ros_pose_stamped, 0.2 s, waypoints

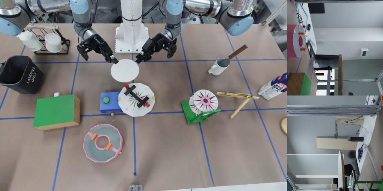R 425 -86 283, 78 63 0, 0 0 -100, 4. L 412 27 284, 69 -72 0, 0 0 100, 26. Camera 852 -1 823, -41 6 -91, 6 100 4
right_pose: {position: {x: 0.4249, y: -0.0857, z: 0.2833}, orientation: {x: -0.639, y: 0.305, z: -0.304, w: 0.638}}
right_gripper: {position: 0.0039}
left_pose: {position: {x: 0.4121, y: 0.0272, z: 0.2845}, orientation: {x: 0.657, y: 0.265, z: 0.265, w: 0.654}}
left_gripper: {position: 0.0259}

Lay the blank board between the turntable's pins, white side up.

right_pose: {position: {x: 0.4248, y: -0.0850, z: 0.2833}, orientation: {x: -0.639, y: 0.303, z: -0.305, w: 0.638}}
right_gripper: {position: 0.0000}
left_pose: {position: {x: 0.4218, y: 0.0154, z: 0.2856}, orientation: {x: 0.657, y: 0.264, z: 0.266, w: 0.654}}
left_gripper: {position: 0.0263}
